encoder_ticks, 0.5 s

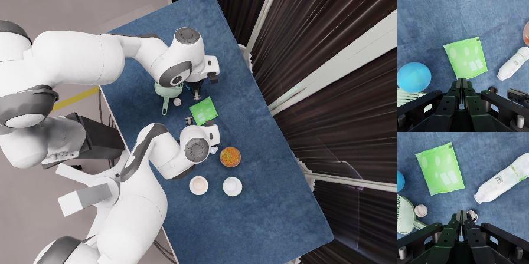R joints 10 20 21 -132 18 161 -19, 472 62 91, 4 28 -96, -22 -93 -28, 1. L joints 3 19 -6 -124 -23 138 -16, 547 175 114, -5 -29 -96, -24 -93 30, 1. Camera 453 -58 1165, 4 9 -99, 91 -41 0
2158,2279,2293,542,2251,3875,1833,1,2080,2261,1980,634,1783,3621,1871,1

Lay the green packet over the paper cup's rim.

2133,2347,2328,595,2241,3882,1735,0,2069,2335,1983,696,1743,3645,1796,0
